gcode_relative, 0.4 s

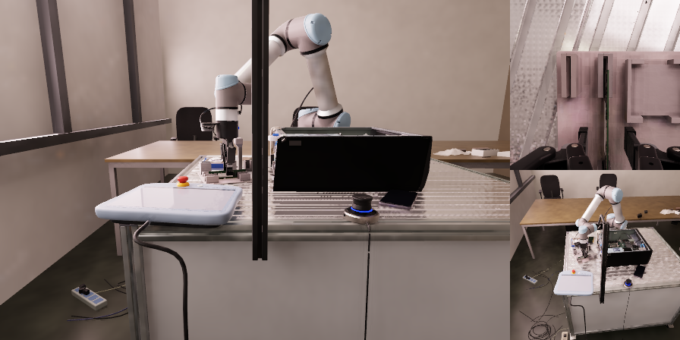R 493 -369 37, 0 0 -100, -96 -29 0, 40. Camera 1559 -277 255, -98 0 -20, 0 100 0

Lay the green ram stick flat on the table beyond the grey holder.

G91 G1 X0.6 Y-0.7 Z0.4 A0.0 B0.0 C0.0 S0.4
